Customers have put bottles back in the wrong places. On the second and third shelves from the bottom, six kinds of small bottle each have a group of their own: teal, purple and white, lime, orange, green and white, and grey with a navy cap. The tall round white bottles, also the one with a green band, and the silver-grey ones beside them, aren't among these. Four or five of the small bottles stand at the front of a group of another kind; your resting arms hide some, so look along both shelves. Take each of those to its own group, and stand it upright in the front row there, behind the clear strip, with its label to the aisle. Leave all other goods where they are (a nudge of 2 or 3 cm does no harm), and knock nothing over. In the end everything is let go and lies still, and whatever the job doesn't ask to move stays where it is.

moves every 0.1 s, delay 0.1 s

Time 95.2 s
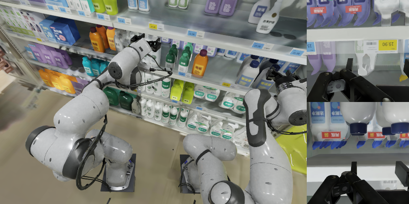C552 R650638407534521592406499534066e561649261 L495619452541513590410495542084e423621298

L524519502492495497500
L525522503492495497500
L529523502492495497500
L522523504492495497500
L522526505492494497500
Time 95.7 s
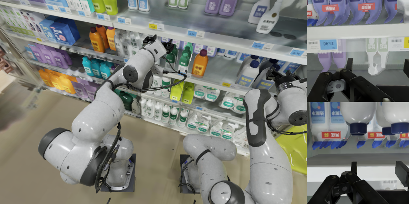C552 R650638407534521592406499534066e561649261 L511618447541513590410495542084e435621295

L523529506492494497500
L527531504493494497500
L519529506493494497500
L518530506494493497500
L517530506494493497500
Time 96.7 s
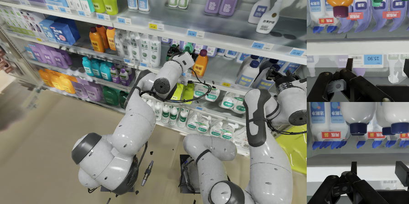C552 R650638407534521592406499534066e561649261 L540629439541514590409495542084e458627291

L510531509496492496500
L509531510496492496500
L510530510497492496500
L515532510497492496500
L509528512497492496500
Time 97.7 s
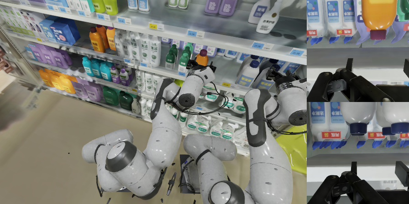C552 R650638407534521592406499534066e561649261 L565645435540514591409496541084e479639289

L491513539496492496500
L490512538496493496500
L488511533496494496500
L487511531496494496500
L486510529496494496500
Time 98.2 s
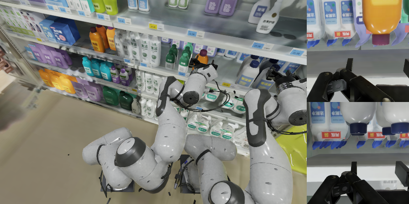C552 R650638407534521592406499534066e561649261 L568647441538514591408495539084e486641293

L485510529496495495500
L485510530496495495500
L485510530496495495500
L484510528496495495500
L484509526496495495500
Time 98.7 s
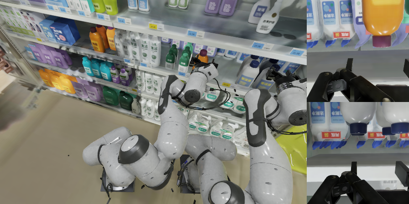C552 R650638407534521592406499534066e561649261 L570648444537513592408495538084e488642296

L483509524496496495500
L483508522496496495500
L482508521495496495500
L482508521495496496500
L482509521495495496500
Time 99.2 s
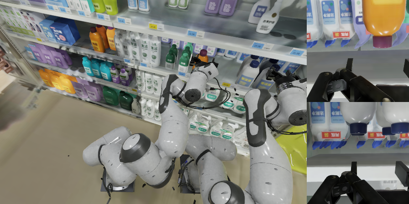C552 R650638407534521592406499534066e561649261 L570648446537513592408495538084e489642297

L481509521495495496500
L481509521495495496500
L481510521495495496500
L481510521495495496500
L481510521495495496500
L481510521495495496500
L481510521495495496500
L483509519496496497500
L487508512497497498500
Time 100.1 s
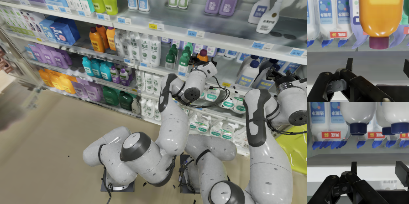C552 R650638407534521592406499534066e561649261 L568648449536514592407497536084e489641298

L493505505498499498500
L498504500
L499503498
L499502498
L498501498
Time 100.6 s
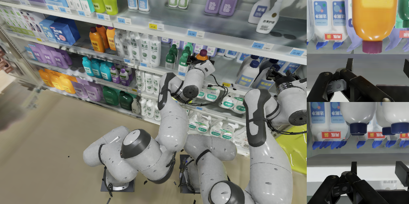C552 R650638407534521592406499534066e561649261 L566650451535515593406499535084e490640300

L498501498
L498501498
L498501498
L498501498
L498501498
L498501498
L498501498
L499501498
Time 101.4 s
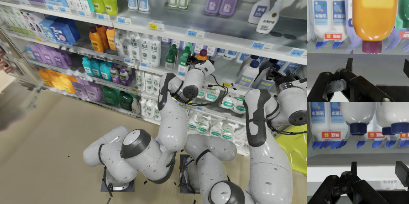C552 R650638407534521592406499534066e561649261 L566650451535515593406500535084e490640300

L500502502
L502502505
L506504516
L509505526
L514505536
L517503542
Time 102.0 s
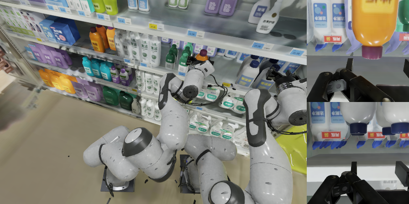C552 R650638407534521592406499534066e561649261 L567652454534516593406500535084e491641303

L519500541
L519499537
L517497528
L515497520
L511496513
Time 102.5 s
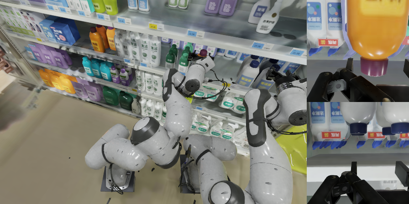C552 R650638407534521592406499534066e561649261 L570655466534515593406500534084e497642314

L509496508
L507496506500501501460
L505496505500501501460
L505497505500501501460
L504497505500500501460
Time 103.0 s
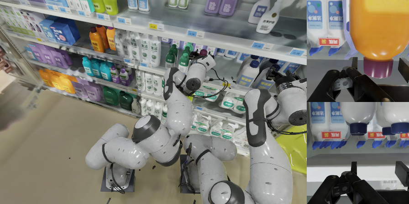C552 R650638407534521592406499534066e561649261 L572654467534515593406500535065e498642315

L504497505500500501460
L504497506500500501460
L503498506500500501460
L503497506500500501460
L503494505500500501460
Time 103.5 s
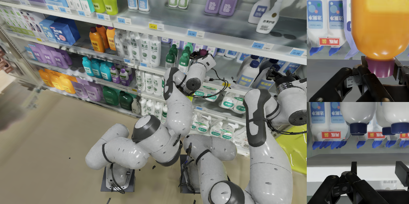C552 R650638407534521592406499534066e561649261 L572654467534515593406500535042e498642315

L502490504
L501479501502500500490
L500468497504500499490
L499460495505500499490
L498453493506500499490
L498457494506500499490
L499464496505500500490
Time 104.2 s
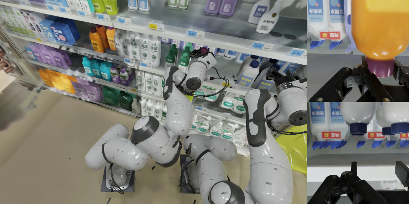C552 R650638407534521592406499534066e561649261 L572648466535512593406501535042e497642314

L499473498504500501490
L499478500503500501490
L499480501503499501490
L499481501503499501490
L499481501503499501490
L499481501503499501490
L499481501503499501490
L499481501503499501490
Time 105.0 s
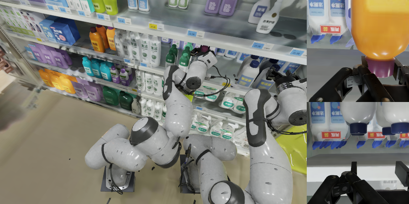C552 R650638407534521592406499534066e561649261 L572645465535510593406502535042e496641313

L500483501
L501488501
L502494500
L502499500
hold
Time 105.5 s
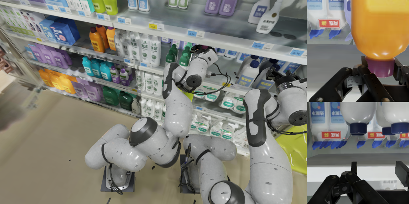C552 R650638407534521592406499534066e561649261 L571640465535508593406500535042e496641313

L500502501
hold
hold
hold
hold
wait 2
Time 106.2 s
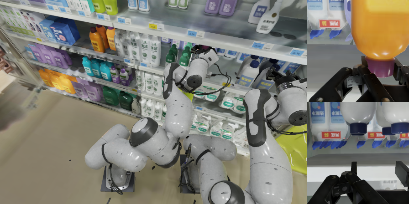C552 R650638407534521592406499534066e561649261 L572640465535508593406500535042e496641313

L498500496
L496500491
L490499477
L485499464
L481501455
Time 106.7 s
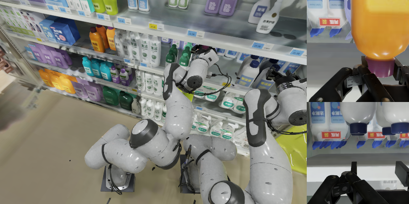C552 R650638407534521592406499534066e561649261 L571639462534507594406500535042e496642310

L478502450
L475504450
L472503451
L464498460
L456496468
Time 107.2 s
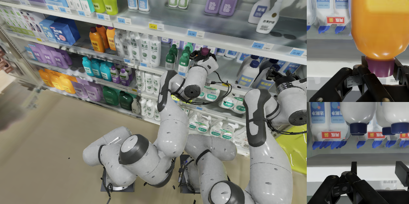C552 R650638407534521592406499534066e561649261 L566637445535508593407500536042e487641295

L452496476
L449497490
L449498501499500504490
L451498509499501504490
L454499514498502504490
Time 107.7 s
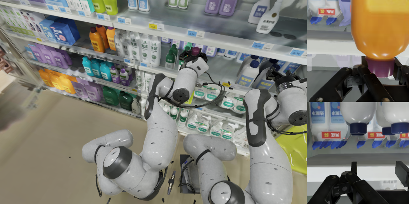C552 R650638407534521592406499534066e561649261 L549629439533506594406503533042e476639286

L458500516498503504490
L461501517498504504490
L463503517499505504490
L464504517499505504490
L466505517499505504490
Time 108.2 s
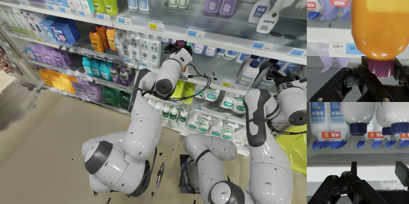C552 R650638407534521592406499534066e561649261 L530622445530507595405503530042e465631288

L467506516500505504490
L468507516500506505490
L468508516500506505490
L469509516500505505490
L470510516500505505490
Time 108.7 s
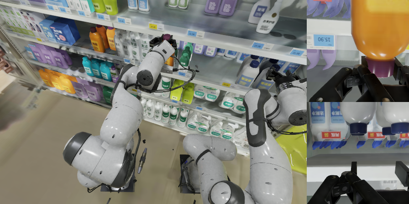C552 R650638407534521592406500534066e561649261 L512618451531508595405504531042e452624293

L472510515501505505490
L473511515501505505490
L474511515501505505490
L475513515501505505490
L476513515502505505490
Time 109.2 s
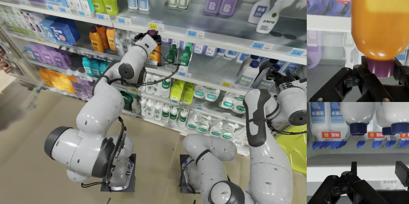C552 R650638407534521592406500534066e561649261 L493616458530509595405504530042e438620299

L477513515502506505490
L478514515502506505490
L479514514502506505490
L481514514502506505490
L483514514502505505490
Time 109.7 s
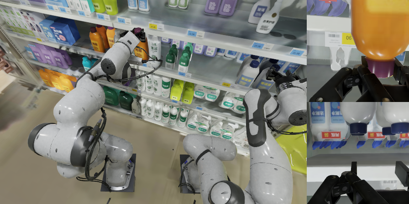C552 R650638407534521592406500534066e561649261 L474617465530509595405505530042e423619304

L484513513503506506490
L485512513503506506490
L485509512503506506490
L485507512503506505490
L486506512504506505490
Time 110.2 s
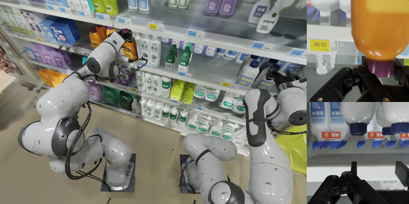C552 R650638407534521592406500534066e561649261 L456622472530510595405505530042e410620310

L487506512504506506490
L488507512504507506490
L489506512504507506490
L490506512503507506490
L491506513503507506490
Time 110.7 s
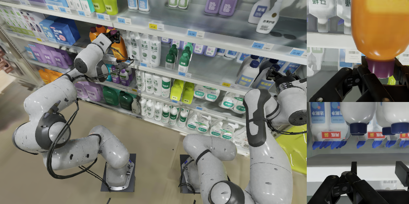C552 R650638407534521592406500534066e561649261 L438627478529509595404505529042e398625314

L491505513503507506490
L491505513504508506490
L492505514504508506490
L493504514504508505490
L493503514504508505490
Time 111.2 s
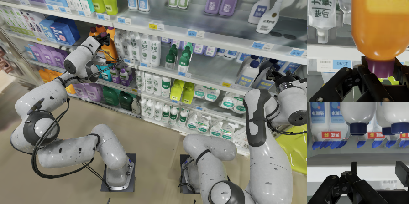C552 R650638407534521592406500534066e561649261 L421634484528511595404506528042e386632318

L494500516505508505490
L493498518505508506490
L495494521506508506490
L498490522506508505490
L506485519506508505490
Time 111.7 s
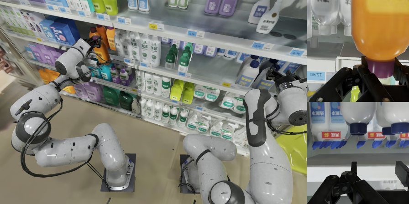C552 R650638407534521592406500534066e561649261 L406642489528512595404506528042e376641322

L512481518507508505490
L516478517507508506490
L518476516507507506490
L520476515507507506490
L521475513507507506490
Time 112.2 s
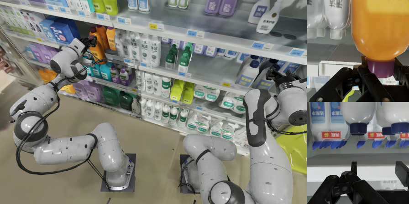C552 R650638407534521592406500534066e561649261 L398645495530512595405507529042e370648326

L524475511507507506490
L524475510507506506490
L525474510507506506490
L525474510507506506490
L526474510507506506490
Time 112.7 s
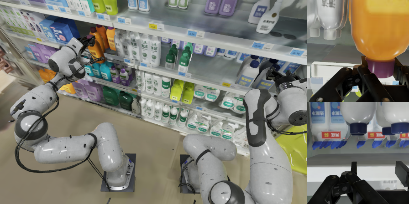C552 R650638407534521592406500534066e561649261 L395645497530512595405507529042e368650329

L528473508507506506490
L530473506507506506490
L531473505507506506490
L531473504506506506490
L531474504506506506490
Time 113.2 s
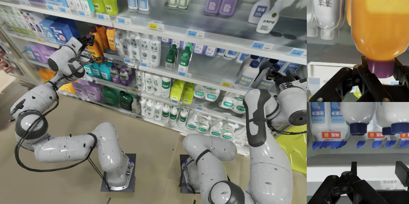C552 R650638407534521592406500534066e561649261 L393645499530512595405507529042e368651330

L532473504507506506490
L532473504507506506490
L532473504507506506490
L532473504507506506490
L532473504507506506490
L532473504507506506490
L529475503506505505490
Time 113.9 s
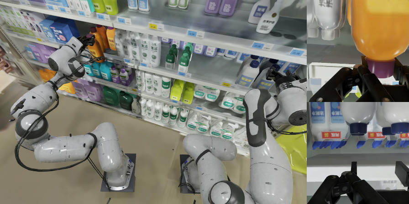C552 R650638407534521592406500534066e561649261 L395644499531512594405505531042e368651331

L520480501505504503490
L508489499503502501490
L500495498
L498497497
L500498497
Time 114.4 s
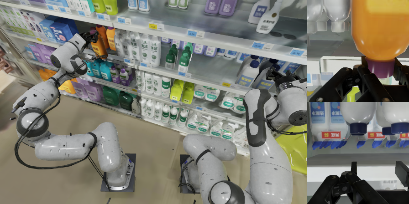C552 R650638407534521592406500534066e561649261 L401639500535509593406501535042e368651333

L501498498
L502499498
L502499498
L502499498
L502499498
L502499498
L502499498
L502499498
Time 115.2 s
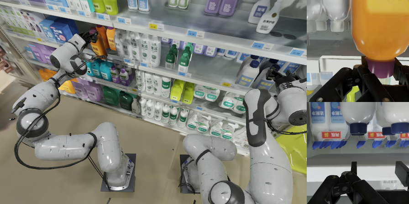C552 R650638407534521592406500534066e561649261 L401639500535508593406501535042e367651333

L502499498
L502499498
L501500498
L501501498
L500502498
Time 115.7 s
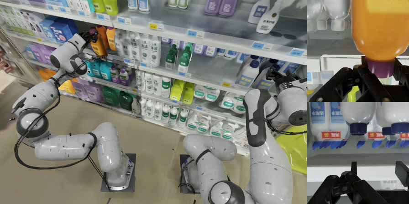C552 R650638407534521592406500534066e561649261 L401638500535508593406500535042e367651334

L500502499
L500502499
L500502499
L500502499
L500502499
L501502503
L503503507
L506503518
L510504529
L511504541
L510502549
L509500553500497501490
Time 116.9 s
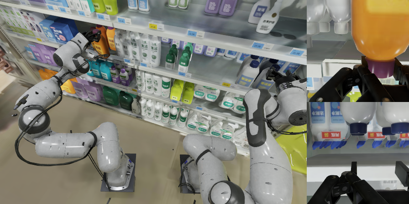C552 R650638407534521592406500534066e561649261 L405640505537508592407501537042e368652339

L507497553501496501490
L504495549501495502490
L502493545501495502490
L498491535501495502490
L494490527501495502490
